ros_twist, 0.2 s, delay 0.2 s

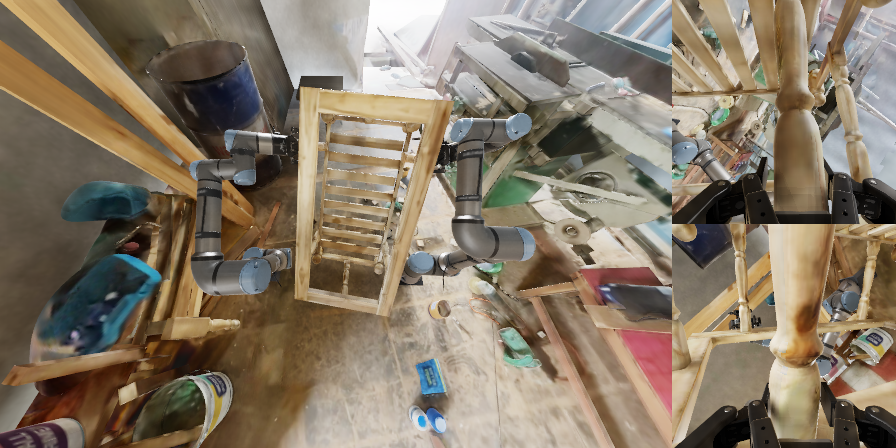R 279 -342 839, -24 96 -15, -60 -27 -75, 51. L 332 99 853, 24 -93 -29, 58 -10 81, 53. Camera -329 -19 1390, 49 2 -87, 3 -100 -1

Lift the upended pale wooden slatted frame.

right_twist: {linear: {x: 0.009, y: -0.002, z: -0.002}, angular: {x: 0.00, y: 0.01, z: -0.01}}
right_gripper: {position: 0.051}
left_twist: {linear: {x: 0.008, y: 0.001, z: 0.001}, angular: {x: 0.00, y: 0.00, z: 0.00}}
left_gripper: {position: 0.053}
